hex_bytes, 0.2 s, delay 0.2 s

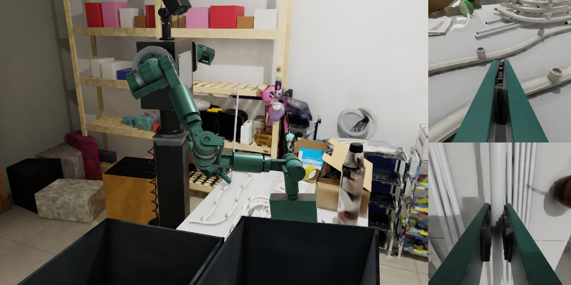R 286 711 990, 16 99 5, 95 -14 -28, 10. L 76 786 1574, 61 36 -71, -76 0 -65, 0. Base. Head -15 58. Camera 821, 0 34 94, 100 0 0

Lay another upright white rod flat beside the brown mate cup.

7C07FF97A8077BC7DEFFF809800802800800800FFF800800800800800
